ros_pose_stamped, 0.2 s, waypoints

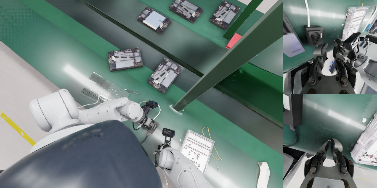R 295 -104 31, 13 16 -98, 69 -72 -3, 7. L 293 30 122, 31 -53 -79, 40 -68 62, 16. Camera 199 14 1029, 14 24 -96, 85 -52 0
right_pose: {position: {x: 0.2945, y: -0.1040, z: 0.0315}, orientation: {x: -0.923, y: -0.370, z: -0.090, w: 0.053}}
right_gripper: {position: 0.0074}
left_pose: {position: {x: 0.2928, y: 0.0303, z: 0.1222}, orientation: {x: 0.912, y: 0.248, z: 0.085, w: 0.317}}
left_gripper: {position: 0.0157}

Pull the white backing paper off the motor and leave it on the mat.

right_pose: {position: {x: 0.2942, y: -0.1028, z: 0.0275}, orientation: {x: -0.927, y: -0.362, z: -0.090, w: 0.049}}
right_gripper: {position: 0.0019}
left_pose: {position: {x: 0.2930, y: 0.0302, z: 0.1223}, orientation: {x: 0.912, y: 0.249, z: 0.085, w: 0.316}}
left_gripper: {position: 0.0166}
